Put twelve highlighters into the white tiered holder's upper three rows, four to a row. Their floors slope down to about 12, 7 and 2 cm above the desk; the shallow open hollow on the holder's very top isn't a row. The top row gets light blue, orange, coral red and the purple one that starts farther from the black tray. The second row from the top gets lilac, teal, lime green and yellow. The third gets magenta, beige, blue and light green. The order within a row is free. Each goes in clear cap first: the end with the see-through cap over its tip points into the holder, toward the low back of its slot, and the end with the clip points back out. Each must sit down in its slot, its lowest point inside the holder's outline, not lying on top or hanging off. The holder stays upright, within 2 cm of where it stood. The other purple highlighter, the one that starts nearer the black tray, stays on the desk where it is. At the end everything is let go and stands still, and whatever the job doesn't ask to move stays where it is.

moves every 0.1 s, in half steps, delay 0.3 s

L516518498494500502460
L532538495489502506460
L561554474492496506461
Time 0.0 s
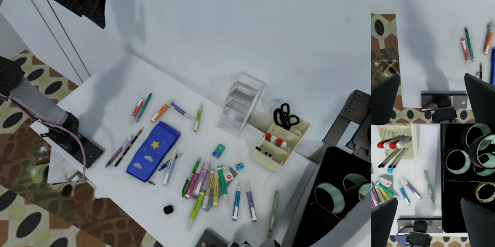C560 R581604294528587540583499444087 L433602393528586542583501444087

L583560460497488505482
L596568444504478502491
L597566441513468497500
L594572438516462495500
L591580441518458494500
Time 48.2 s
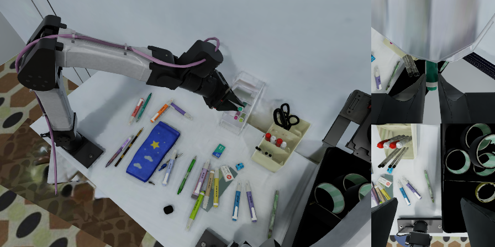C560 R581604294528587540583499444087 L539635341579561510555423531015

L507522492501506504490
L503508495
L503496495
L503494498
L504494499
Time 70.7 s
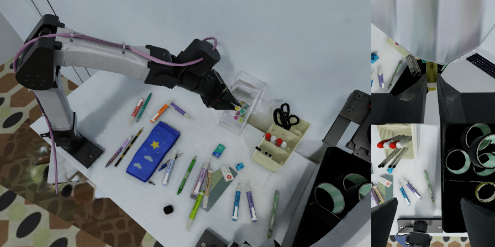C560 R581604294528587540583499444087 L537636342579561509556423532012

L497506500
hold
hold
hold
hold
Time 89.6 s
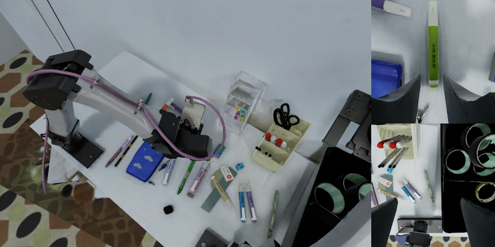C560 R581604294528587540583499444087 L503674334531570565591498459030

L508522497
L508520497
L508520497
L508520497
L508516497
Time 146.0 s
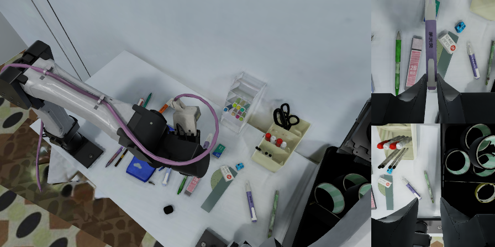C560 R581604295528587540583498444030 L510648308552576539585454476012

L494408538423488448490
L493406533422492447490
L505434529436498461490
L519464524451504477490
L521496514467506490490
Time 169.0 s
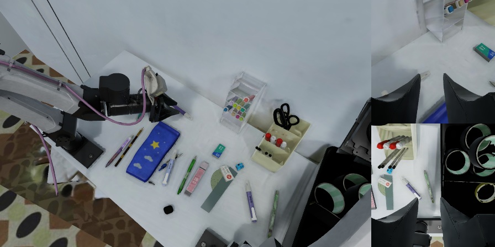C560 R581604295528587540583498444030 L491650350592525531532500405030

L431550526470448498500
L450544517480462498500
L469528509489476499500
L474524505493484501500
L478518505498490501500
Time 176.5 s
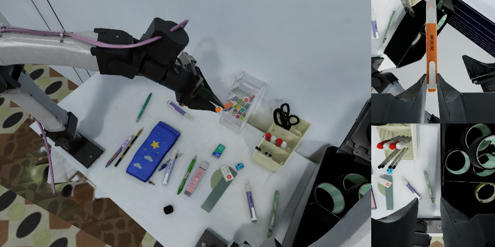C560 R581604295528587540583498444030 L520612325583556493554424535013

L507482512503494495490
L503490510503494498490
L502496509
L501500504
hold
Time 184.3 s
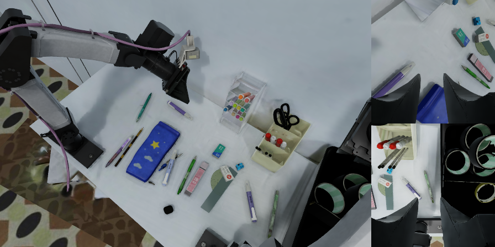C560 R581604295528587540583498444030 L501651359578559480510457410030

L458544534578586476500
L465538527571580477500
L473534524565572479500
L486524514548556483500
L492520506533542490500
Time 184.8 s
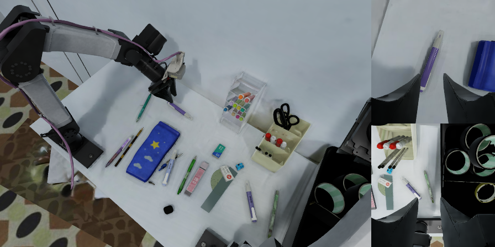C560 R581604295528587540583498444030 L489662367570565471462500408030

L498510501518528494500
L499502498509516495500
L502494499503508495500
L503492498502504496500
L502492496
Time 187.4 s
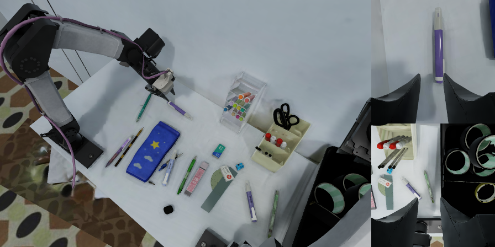C560 R581604295528587540583498444030 L487668371565568467436525427030

L501532502493500508500
L501528502494500505500
L500528500495500507500
L500530500495500507500
L500532500493500508500
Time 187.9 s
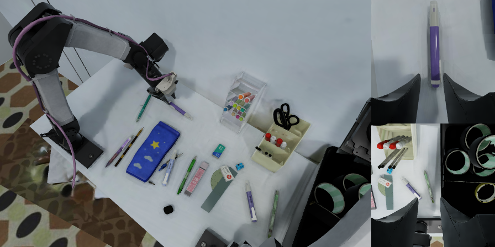C560 R581604295528587540583498444030 L487673371562569464435519426030

L500528503495500507500
L502520503
L502516503
L502516503
L501516502
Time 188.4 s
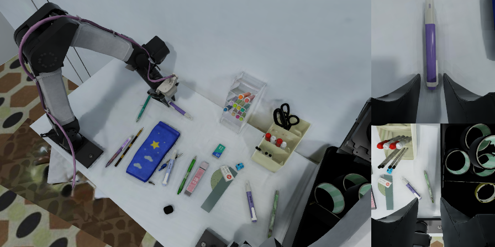C560 R581604295528587540583498444030 L487676371560570462435516426030

L501516502
L501512502
L501506502
L498506501
L497506500
L497506500
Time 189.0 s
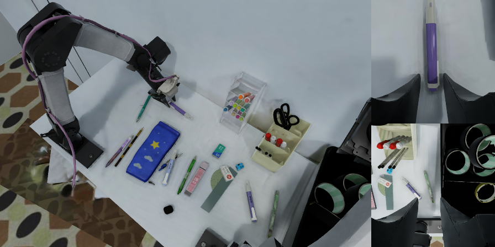C560 R581604295528587540583498444030 L487677371560570461435515426030

L497506500
L497506500
L497506500
L496506501
L496506501
L496506498
L496506498498500501470
L496506498498500501470
L497504500500500500488
L497504500501500502488
L496504501501500502488
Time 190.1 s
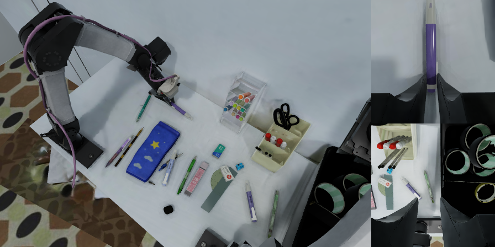C560 R581604295528587540583498444030 L487677371560570461435514426013

L491486495503500498490
L486468488508500494490
L491436476505494491490
L504404469503488488490
L525380470483466491490
L536378461460448498490
L531392452438432508490
L531392450429424513490
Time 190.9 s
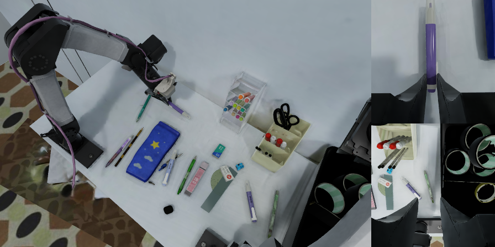C560 R581604295528587540583498444030 L486671369562570465438517424013

L535378444425422511490
L538368439423422510490
L539358433424422507490
L538354429424422507490
L541352429423420505490
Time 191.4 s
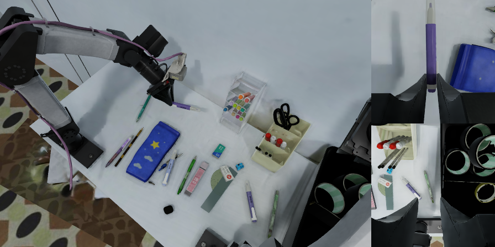C560 R581604295528587540583498444030 L489658359568566468474481405013

L544350430423418505490
L546352433421418504490
L546354436423416502490
L548356442422416501490
L547358447420416499490
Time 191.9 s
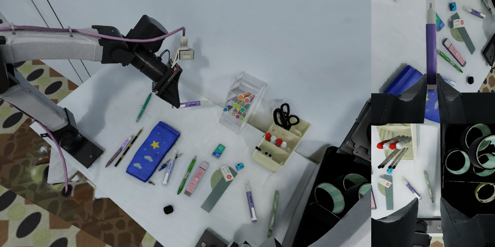C560 R581604295528587540583498444030 L496639345576560474520441422012

L544362452418416499490
L541364455416418497490
L543368464414418494490
L542370472411416491490
L548408500427432491490
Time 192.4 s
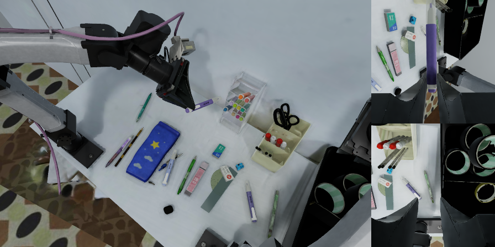C560 R581604295528587540583498444030 L506621331580558485553420472012

L556446522445446492490
L550474531467466493490
L538480526481480492490
L520462515490490487490
L509450511494494487490
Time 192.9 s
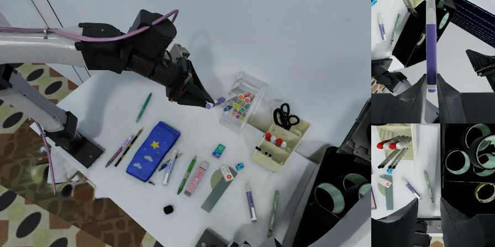C560 R581604295528587540583498444030 L516611327583556495555421528013

L503448508496496485490
L502448506498496484490
L502450506497496487490
L498454504498496488490
L498456504498498488490
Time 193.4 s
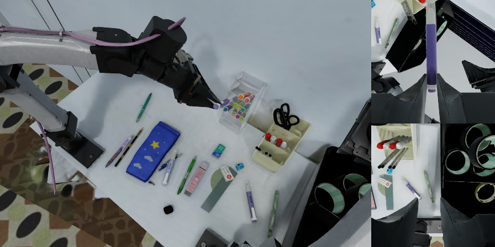C560 R581604295528587540583498444030 L519614329582556496554423535013

L497466502498498491490
L496472501499500493490
L496478498
L496486498
L499496498
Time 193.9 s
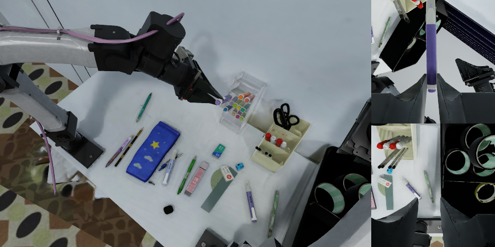C560 R581604295528587540583498444030 L520610329584554497551422537013

hold
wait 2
L506510511501496502490
L509516521502494503490
L514528530502492506490
L518538532503490508490
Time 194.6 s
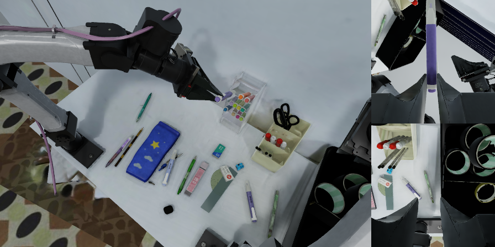C560 R581604295528587540583498444030 L520607330586552498549421537012

L523546533503492510490
L526552533503492510490
L528554532503494510490
L527554527503496508490
L525556526505500509490
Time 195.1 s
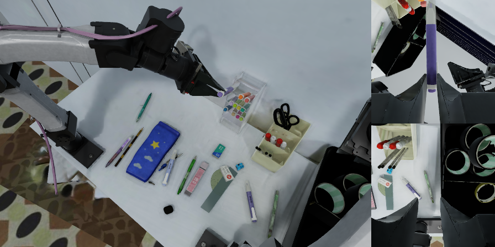C560 R581604295528587540583498444030 L522609335586552502547421539012

L523560525503502510490
L526566523503506510490
L528562519501508507490
L519552508501510507490
L517548505499510506490
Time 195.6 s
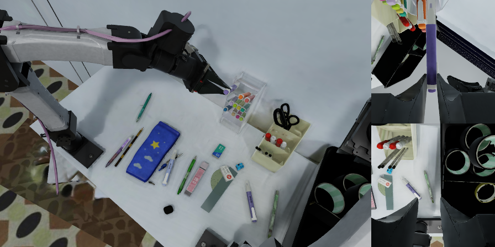C560 R581604295528587540583498444030 L526615341585553505547421540012

L518544504500512503490
L519548505500512503490
L515550503499510506490
L511546501501508507490
L508544501499508506490
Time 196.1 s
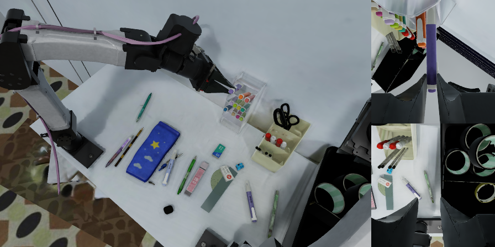C560 R581604295528587540583498444030 L531620345586552503547421539012

L511542504499508506490
L510544503499508506490
L508540497501508507490
L506534488501508507490
L503532488501506507490
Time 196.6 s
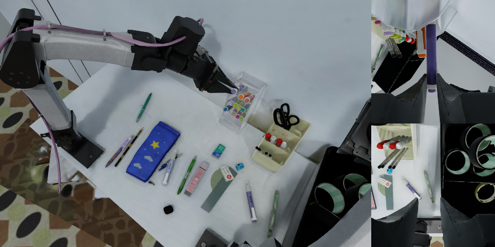C560 R581604295528587540583498444030 L533623347586551501547420538012

L504530489501506507490
L504530489501506507490
L504530489501506507490
L504530489501506507490
L504530489501506507490
L501526492499504506490
L501516494
L499508496
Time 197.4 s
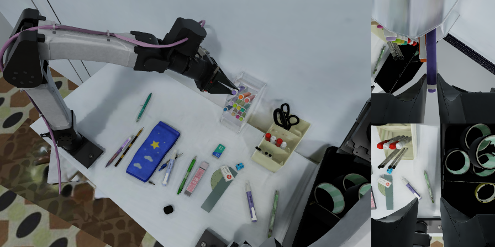C560 R581604295528587540583498444030 L534625347586552500548421538012

L498508497
L498506497
L498506497
L498506497
L498506497
L499506498
L499506498
L499506498
L499506498
L497506500
L497506500
L497506500501500502514
L498502501500500500510
L500500500500500500508
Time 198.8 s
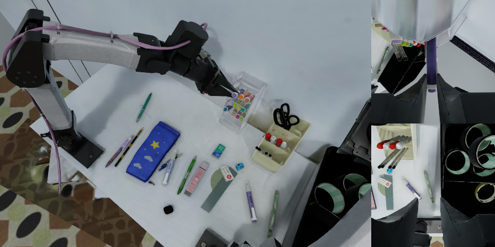C560 R581604295528587540583498444030 L534627346585553499549421537012

hold
hold
hold
L488486484502502499500
L475472469500504497500
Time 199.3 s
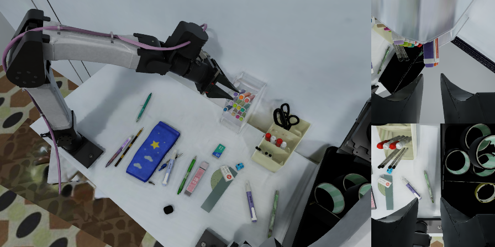C560 R581604295528587540583498444030 L534627346585553499550422537022

L465470456509510498500
L461460457515514496500
L461472460536532494508
L461496460553548496508
L461514457563562496505
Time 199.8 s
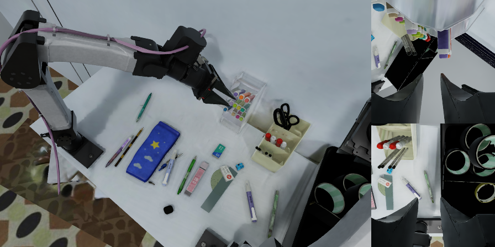C560 R581604295528587540583498444030 L530628341583556496554423535022

L460518455569570494500
L461516457569576491500
L462518459571580490500
L462516459568584487500
L465514459569586484500
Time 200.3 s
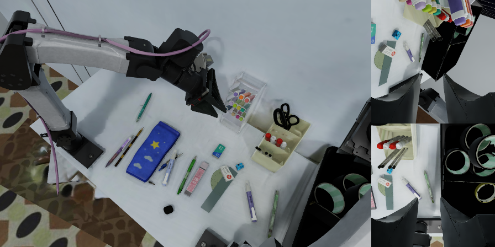C560 R581604295528587540583498444030 L523632333579560487560420493030

L468512459566588481500
L471512460565588479500
L472512458562590479500
L475516459561590480500
L476518457559590481500
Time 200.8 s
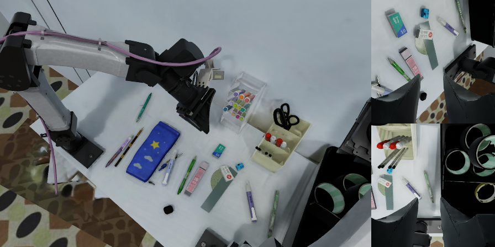C560 R581604295528587540583498444030 L513641324568568472540434436030

L476522457559590481500
L476522460558590482500
L477524465558588482500
L479526471558586482500
L480526475558586482500
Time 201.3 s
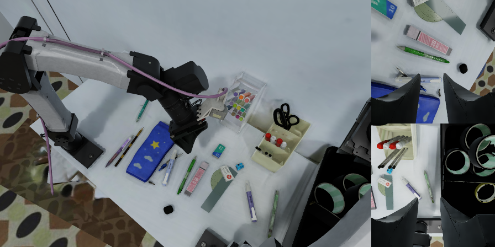C560 R581604295528587540583498444030 L503649313549578461491460409030

L481524479558584482500
L484524482556584484500
L484524487554584485500
L483526488554586488500
L483526491553586489500
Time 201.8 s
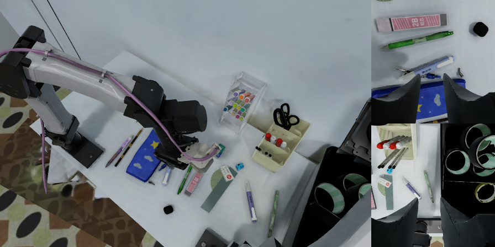C560 R581604295528587540583498444030 L493657303529589466438490422030

L484526492551588490500
L483528495551588493500
L482530499552590495500
L486528501548582496500
L491524502542572498500
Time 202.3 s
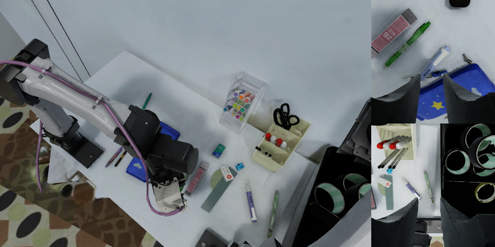C560 R581604295528587540583498444030 L487663297518597481406511469030

L499520506533552500500
L502518509524538501500
L503510510516522500500
L503504510510512500500
L502500509507506499500
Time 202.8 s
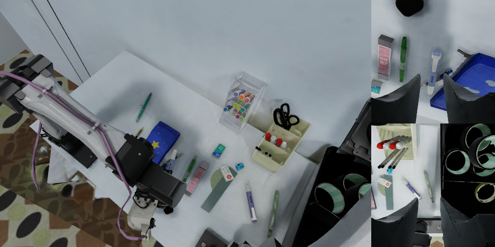C560 R581604295528587540583498444030 L483669294513599497403513518030

L501500507506502501500
L499502506
L499502506
hold
hold
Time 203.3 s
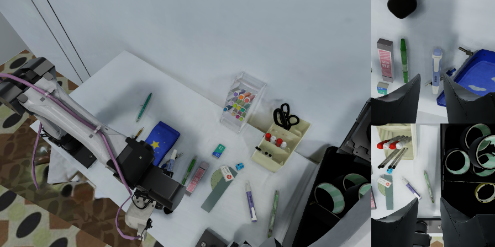C560 R581604295528587540583498444030 L484669295513599500404512526030

hold
hold
hold
hold
L508510494501502502500
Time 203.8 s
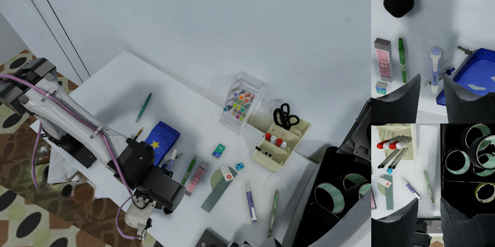C560 R581604295528587540583498444030 L484670296512599501404512526030

L514520492505502503500
L511528494505502506500
L511522494504502505500
L509514495502500503500
L511508494
L509506495500500500500
L511502494
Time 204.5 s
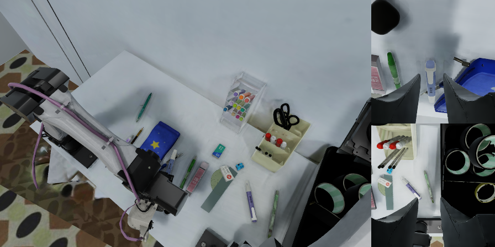C560 R581604295528587539583498444030 L482676296506600506404504528030

L511506494500500500500
L509508495501500502500
L509510495
L512500493
L511500494
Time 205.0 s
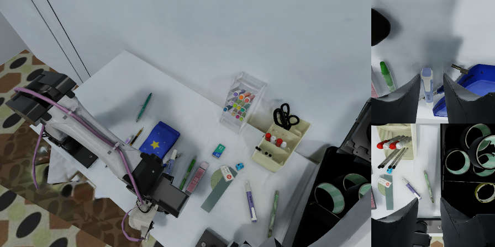C560 R581604295528587539583498444030 L482680297502600508404500528030

L511500494
L511500494
L511498494
L511498494
L509500495
L505500496
L505500496
L505500496
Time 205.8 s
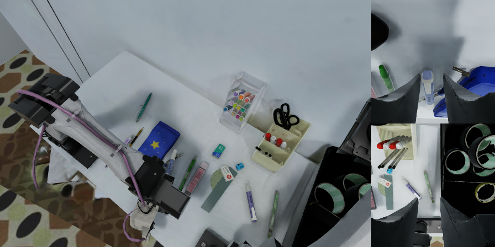C560 R581604295528587539583498444030 L482680297502599510404499528030

L503500498
hold
hold
L500500497498500501470
L500500497498500501470
L499500498498500501488
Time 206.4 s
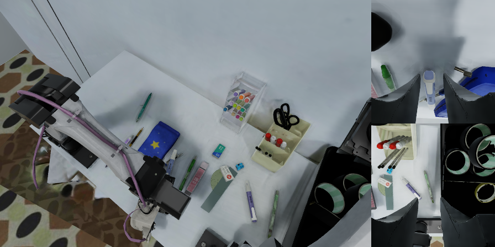C560 R581604295528587539583498444030 L483680297502599510404500528030

L499500498498500501489
L499500498498500501489
hold
L491482502498500497490
L487464506494500492490
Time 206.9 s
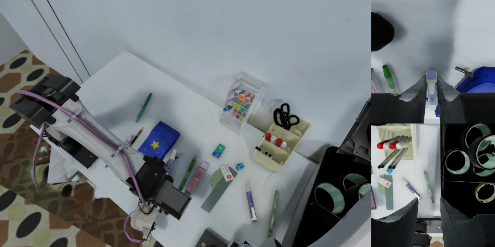C560 R581604295528587539583498444030 L483680296502600509404500528012

L492422519484494480490
L500382533477490467490
L533356535457486452490
L555356538445484447490
L556364548438488447490
L547370552435496450490
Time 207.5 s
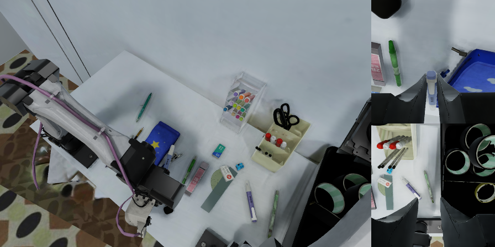C560 R581604295528587539583498444030 L483669298513599499404513525012

L539368553435502450490
L538364544433506448490
L534364534432508449490
L531366526432508452490
L526362523431512455490
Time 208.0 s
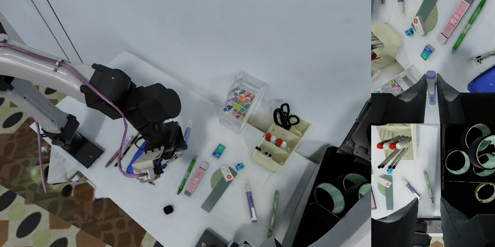C560 R581604295528587539583498444030 L500638310555575464419558497012

L520360522430514456490
L518404526445516472490
L517462528458518492490
L519510524473514508490
L516516520483508511490
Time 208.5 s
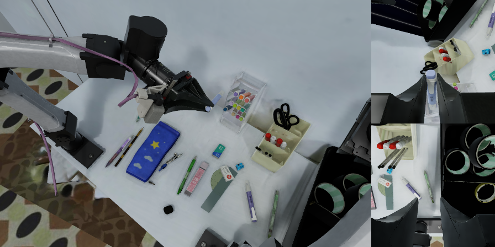C560 R581604295528587539583498444030 L514605321578523442453583471012

L505496509491504505490
L499480506
L498478504
L498482507
L498484507
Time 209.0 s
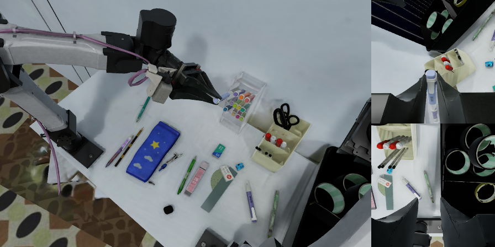C560 R581604295528587539583498444030 L519607325573516433449578463012

L499486508
L499486506
L498488504
L498492504
L498492504
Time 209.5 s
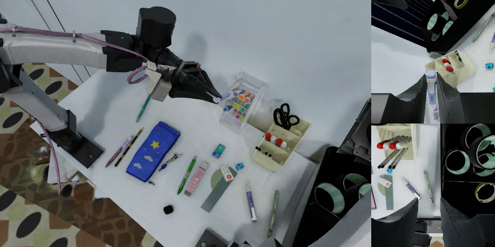C560 R581604295528587539583498444030 L519606326573515433449578463012

L498492501
L498492501
L498492501
L498494501
L500496500
hold
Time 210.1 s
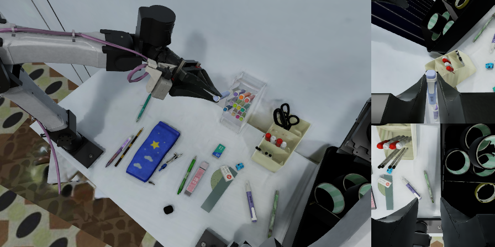C560 R581604295528587539583498444030 L518606326573515433449577461012

hold
hold
hold
L509504508
L516508518500498500490
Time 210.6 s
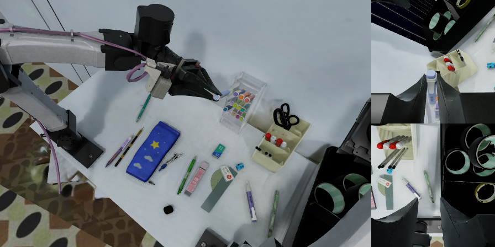C560 R581604295528587539583498444030 L518605326574514434450578461012

L523518525
L529538530499498506490
L531552529499500508490
L530550528501500507490
L527546527
L527542527
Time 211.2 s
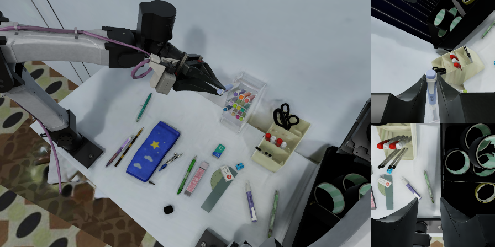C560 R581604295528587539583498444030 L521605330576514436452578460012

L524544527
L523546525500506503490
L524548527500508503490
L524550527498508501490
L516542518498508501490
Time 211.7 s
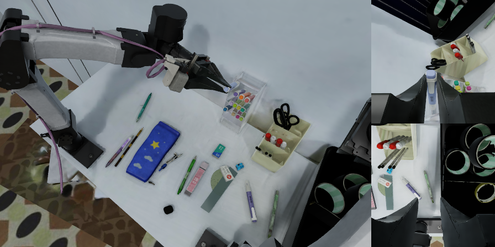C560 R581604295528587539583498444030 L526611337577515438452578459012

L515548522
L518556529
L520562535
L520564538501496507490
L521568542501492507490
